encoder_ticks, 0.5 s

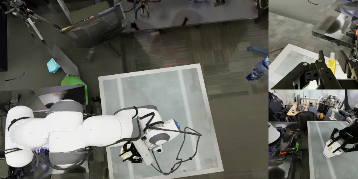R joints -2 40 -4 -98 -26 80 -25, 415 -172 137, -81 -38 -44, -43 90 1, 30. Camera 496 -25 1256, 2 18 -98, 99 -12 0
2029,2500,1998,936,1755,2956,1760,30

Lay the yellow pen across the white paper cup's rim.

2029,2494,1994,929,1769,2968,1776,30
